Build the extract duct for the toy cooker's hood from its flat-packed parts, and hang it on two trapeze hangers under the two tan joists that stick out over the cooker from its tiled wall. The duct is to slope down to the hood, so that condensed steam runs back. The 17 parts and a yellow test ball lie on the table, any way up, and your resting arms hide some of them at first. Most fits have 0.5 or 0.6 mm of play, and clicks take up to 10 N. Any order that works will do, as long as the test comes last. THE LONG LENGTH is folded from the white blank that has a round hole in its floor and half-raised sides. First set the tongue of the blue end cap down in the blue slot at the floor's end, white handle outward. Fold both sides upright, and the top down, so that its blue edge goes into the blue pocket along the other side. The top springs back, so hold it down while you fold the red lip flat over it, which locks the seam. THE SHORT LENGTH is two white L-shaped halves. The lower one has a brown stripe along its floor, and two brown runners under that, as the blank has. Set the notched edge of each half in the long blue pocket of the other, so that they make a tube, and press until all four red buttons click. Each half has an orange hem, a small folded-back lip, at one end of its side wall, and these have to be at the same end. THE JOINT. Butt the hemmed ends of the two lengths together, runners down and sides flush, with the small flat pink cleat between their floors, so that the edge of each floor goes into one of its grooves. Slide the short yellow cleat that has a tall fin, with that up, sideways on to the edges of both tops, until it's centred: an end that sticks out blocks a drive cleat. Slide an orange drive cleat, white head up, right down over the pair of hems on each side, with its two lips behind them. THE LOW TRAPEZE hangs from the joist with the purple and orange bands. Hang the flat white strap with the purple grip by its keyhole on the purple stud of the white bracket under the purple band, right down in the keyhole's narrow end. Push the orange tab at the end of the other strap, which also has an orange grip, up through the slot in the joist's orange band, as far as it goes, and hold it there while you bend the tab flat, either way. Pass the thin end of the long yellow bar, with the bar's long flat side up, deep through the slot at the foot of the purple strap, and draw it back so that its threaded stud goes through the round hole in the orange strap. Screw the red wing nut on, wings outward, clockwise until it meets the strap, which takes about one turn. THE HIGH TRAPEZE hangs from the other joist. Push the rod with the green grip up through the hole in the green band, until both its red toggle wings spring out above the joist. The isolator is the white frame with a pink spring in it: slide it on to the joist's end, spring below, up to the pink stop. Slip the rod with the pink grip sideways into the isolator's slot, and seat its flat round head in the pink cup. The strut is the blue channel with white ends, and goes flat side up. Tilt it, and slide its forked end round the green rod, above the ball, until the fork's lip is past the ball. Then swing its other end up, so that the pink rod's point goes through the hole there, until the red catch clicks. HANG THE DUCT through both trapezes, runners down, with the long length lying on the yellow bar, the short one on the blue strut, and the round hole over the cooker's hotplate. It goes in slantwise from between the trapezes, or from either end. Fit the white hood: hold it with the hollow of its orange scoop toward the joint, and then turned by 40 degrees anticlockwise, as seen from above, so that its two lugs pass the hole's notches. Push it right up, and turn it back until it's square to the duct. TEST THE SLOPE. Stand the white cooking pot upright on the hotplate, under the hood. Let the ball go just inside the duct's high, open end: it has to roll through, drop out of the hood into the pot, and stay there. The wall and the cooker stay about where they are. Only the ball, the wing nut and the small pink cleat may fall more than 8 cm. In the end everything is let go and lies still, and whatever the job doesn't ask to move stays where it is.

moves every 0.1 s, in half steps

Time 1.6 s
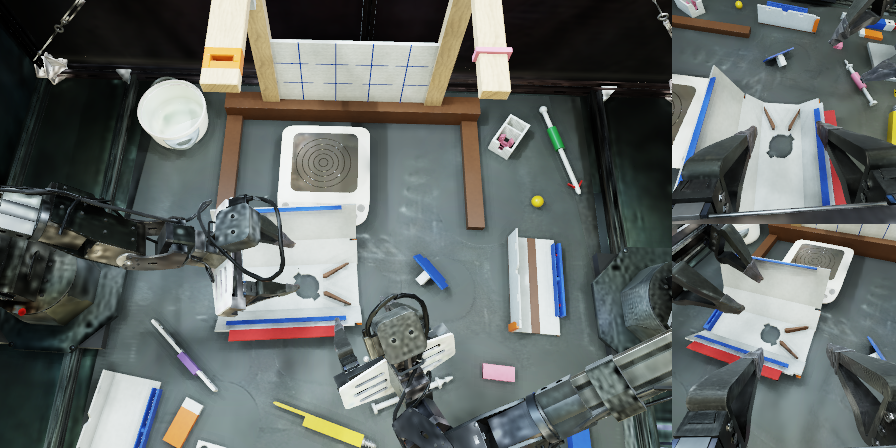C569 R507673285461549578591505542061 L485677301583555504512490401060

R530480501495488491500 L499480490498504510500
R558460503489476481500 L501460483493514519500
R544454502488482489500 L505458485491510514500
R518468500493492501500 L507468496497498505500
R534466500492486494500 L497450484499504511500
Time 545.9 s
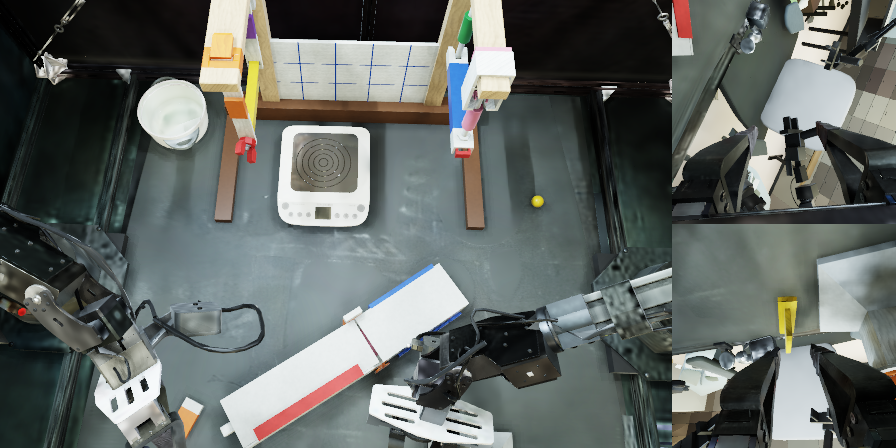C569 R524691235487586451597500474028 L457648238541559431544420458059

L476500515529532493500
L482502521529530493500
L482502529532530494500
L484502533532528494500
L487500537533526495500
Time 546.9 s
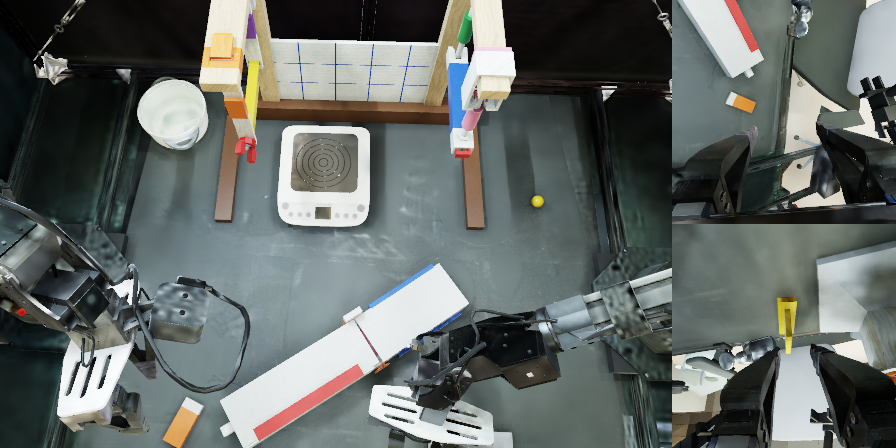C569 R524691235487586452597500474028 L448648256522587456508454412059

L501488571540516500500
L499486575541514501500
L500482577540512503500
L501482568535508504500
L505486557529504506500
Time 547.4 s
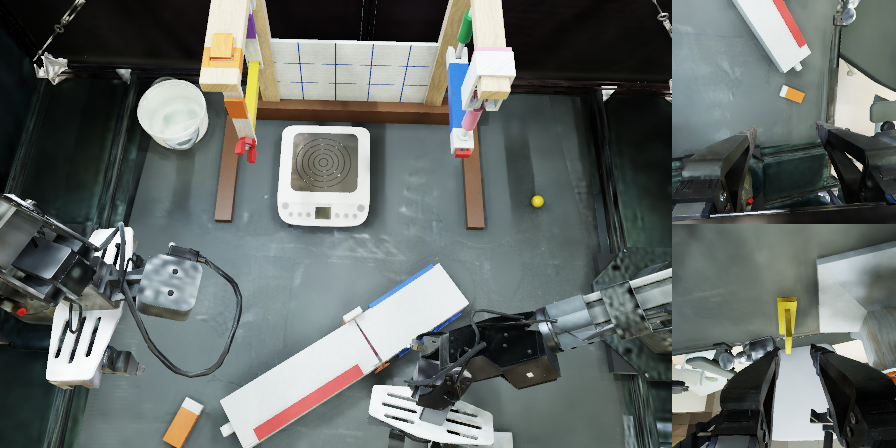C569 R524691235487586452597500474028 L447643271519596480497480402059

L503488546524502506500
L503490537520502504500
L505492530515500505500
L505494524512500505500
L506496519510500505500
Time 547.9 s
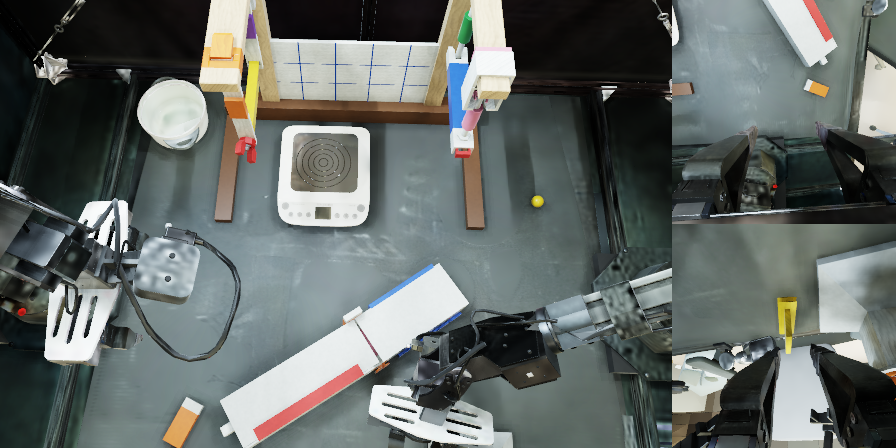C569 R524691235487586452597500474028 L446640279517598492495493400059

L506498516508500503500
L506496516508500503500
L505496515508500503500
L506498516508498503500
L508502509505498503500
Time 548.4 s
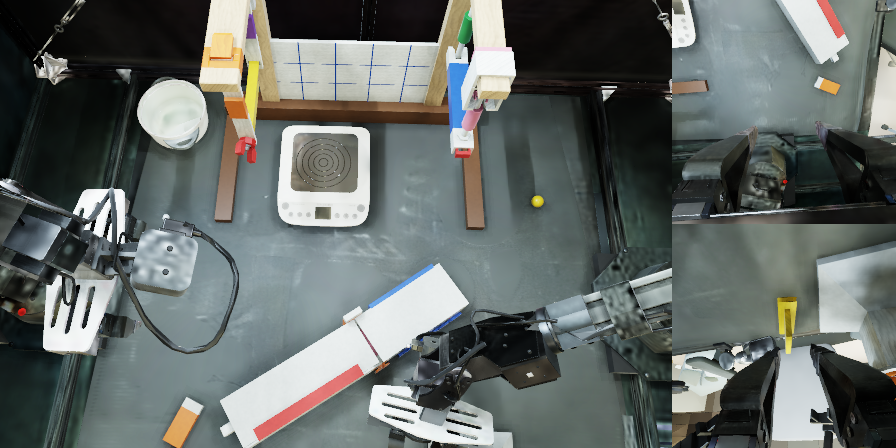C569 R524691235487586452597500474028 L446639282517599498494499400059

L508502503
L507504499
L507504499
L507504499
L504504499
L506502500
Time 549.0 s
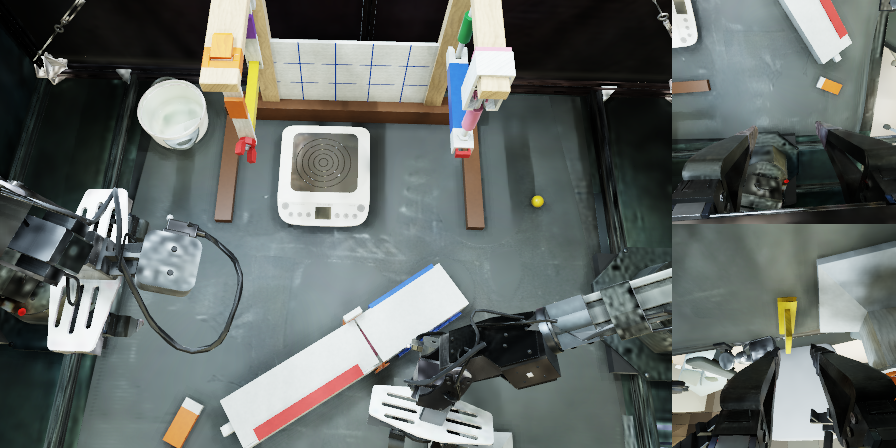C569 R524691235487586452597500474028 L447639282516599499495499400059

hold
hold
hold
hold
hold
R496512493
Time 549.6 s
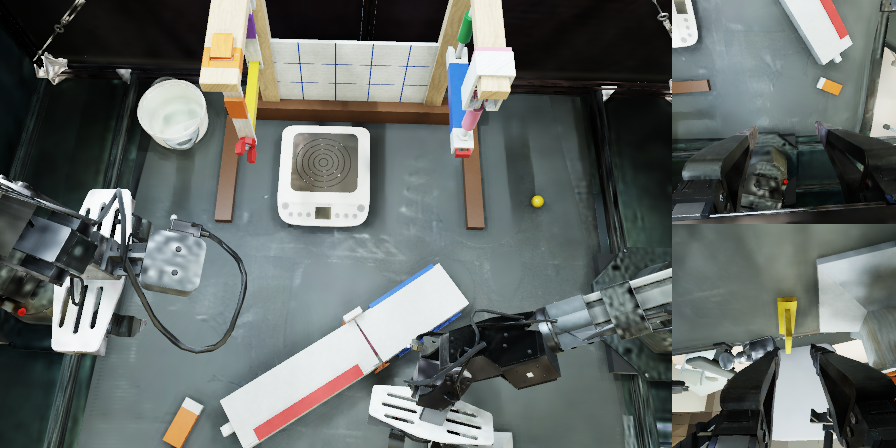C569 R524691235487586451597500474028 L447639282515599499495500400059

R495522485
R498522486
R497520484503498503500
R495520485
R498524486
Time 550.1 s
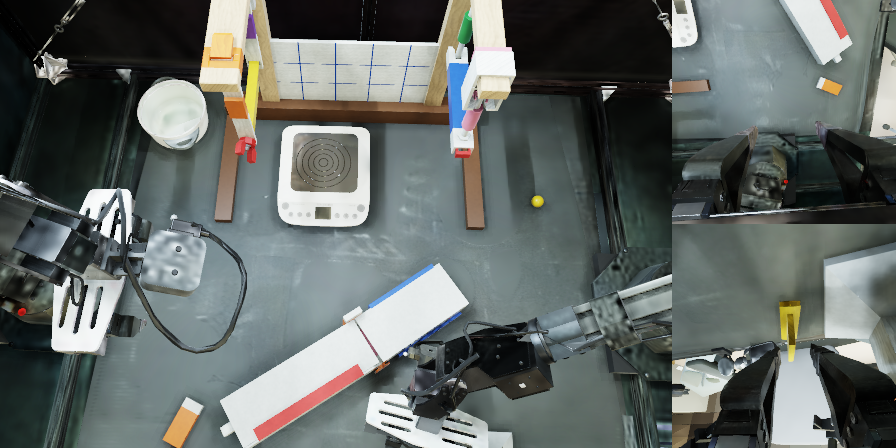C569 R522695232486587452596501473028 L447639282515599499495499400059

R499518490
R499516490
R498516491
R499518490
R498518489
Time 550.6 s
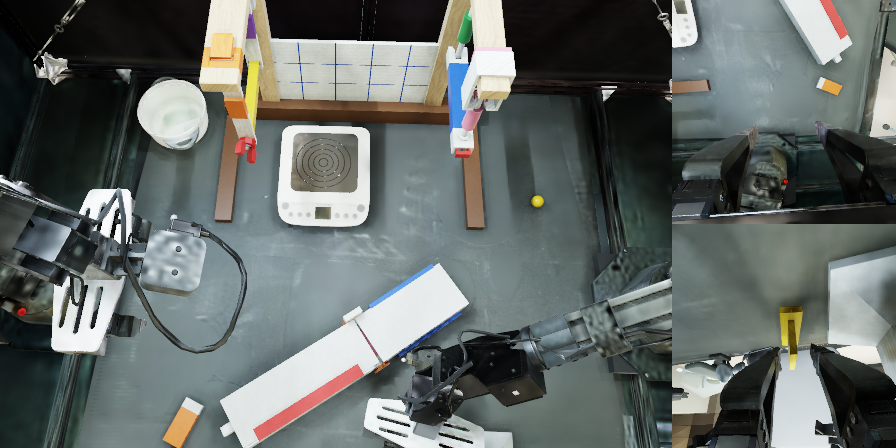C569 R522698231486587452596501473028 L447639282515599499495499400059

R498514489
R501512492
R500506494
R502504499
R502502499
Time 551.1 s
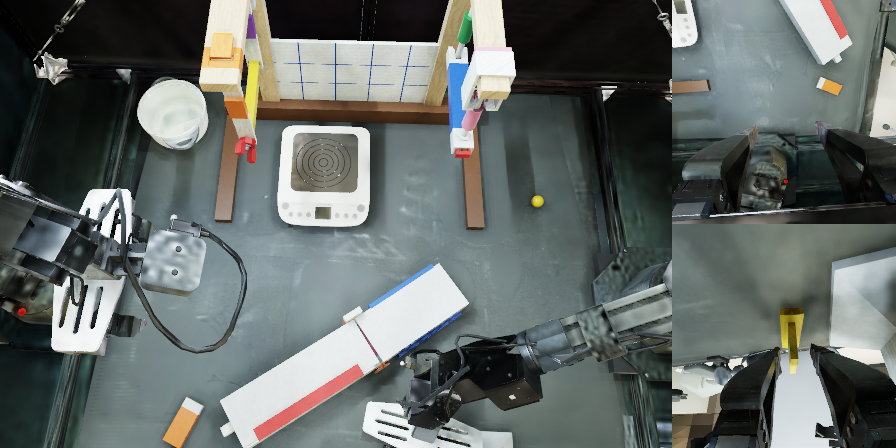C569 R522699230486587452596501473028 L447639282515599499495499400059

R503504497
R503504497
hold
hold
hold
hold
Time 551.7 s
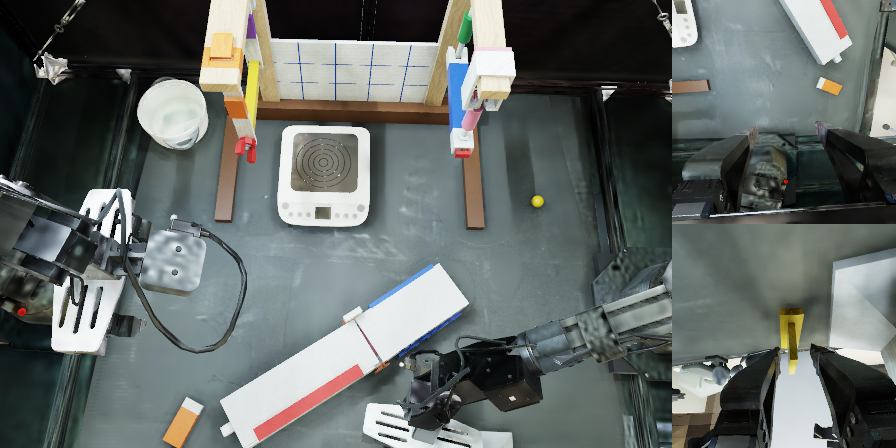C569 R522699230486587452597502474028 L447639282515599499495499400059

R500502500500500500481
R500502500500500500481
R500500500500500500490
hold
hold
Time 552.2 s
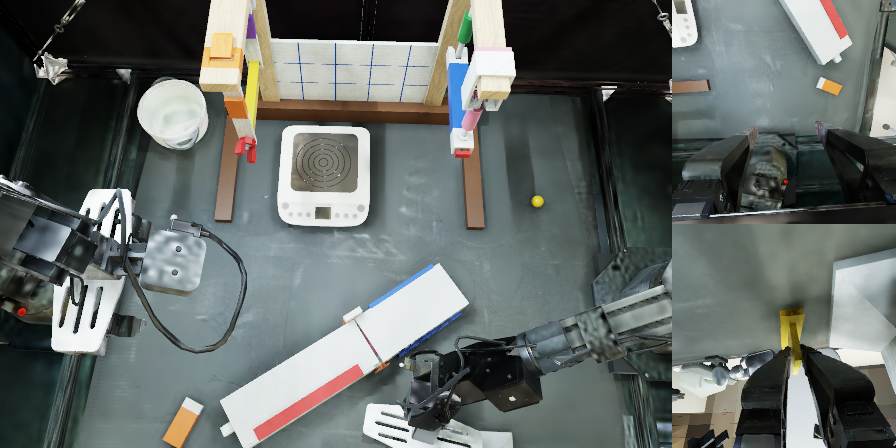C569 R522699230486587452597502474008 L447639282515599499495499400059

hold
hold
R502500499500500500492
R501502502500500500492
R502500499500500500495
R501500502500500500495
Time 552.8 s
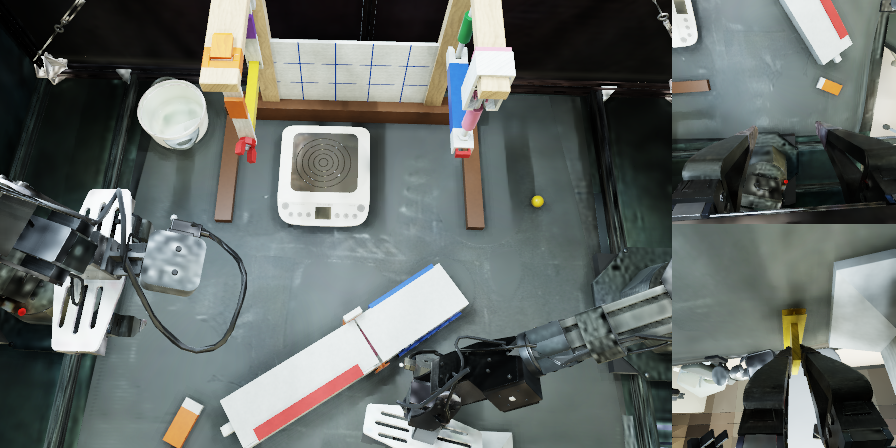C569 R522699230486587452597502474006 L447639282515599499495499400059

R500500500500500500495
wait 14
R501476502 L493496482487492498500
R501452504 L484494466475482498500
R499446517498486501495 L483502456468478496500
R491446532498472504495 L486512454465476496500
R485458550500464506495 L496530450465476493500
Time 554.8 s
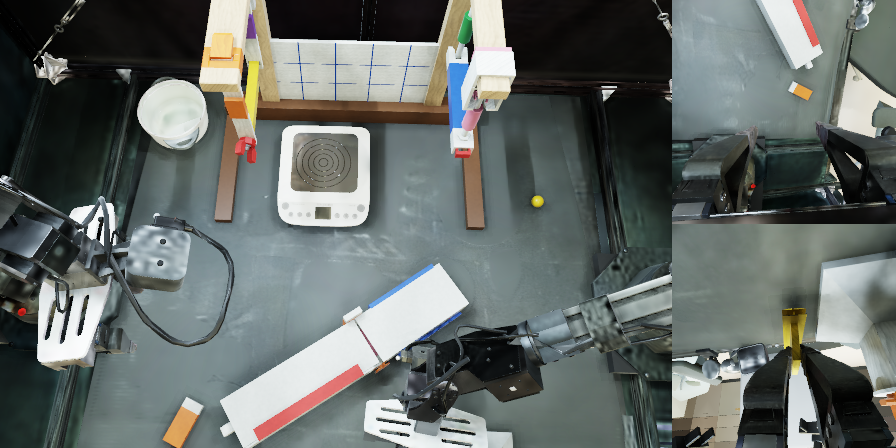C569 R524694233494587451599499486006 L445639274520596482508480402059

R485468558498460504495 L505540448467474492500
R486476560498458504495 L515550447467474489500
R489484560498458501495 L521556445468476488500
R489484560500458500495 L527558442468478488500
R490486559500458500495 L531558444468478488500
